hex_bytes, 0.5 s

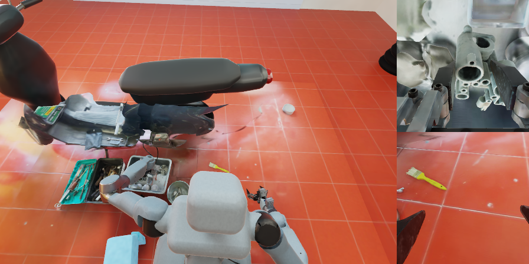R 402 1279 355, -16 58 80, 98 0 19, 101. L -444 1432 492, -34 94 1, -5 -1 -100, 37. Camera 1512, 0 84 54, 100 -1 0

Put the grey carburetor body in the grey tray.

8008008008008008000008437FE8D08007F67C5FFF
